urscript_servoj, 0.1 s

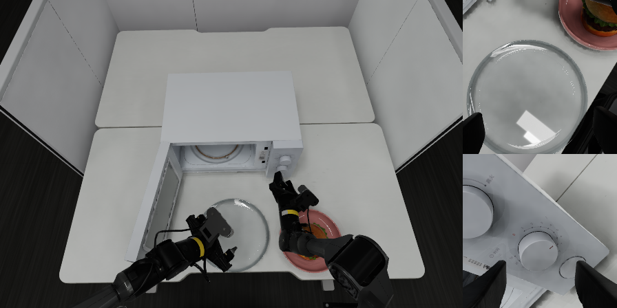R joints 40 113 -40 47 -60 35, 414 -150 119, 96 -1 -28, -23 -61 -76, 57. L joints -50 71 -47 3 31 3, 217 53 204, 35 -46 -82, -80 -61 0, 89. Camera 58 17 995, 46 1 -89, -2 -100 -2
servoj([0.6963, 1.9687, -0.6902, 0.8249, -1.0443, 0.6062]) # right
rq_move(110) # right
servoj([-0.8685, 1.2404, -0.8230, 0.0452, 0.5377, 0.0466]) # left
rq_move(27) # left

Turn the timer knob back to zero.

servoj([0.6833, 1.9803, -0.7069, 0.8139, -1.0390, 0.6064]) # right
rq_move(111) # right
rq_move(25) # left
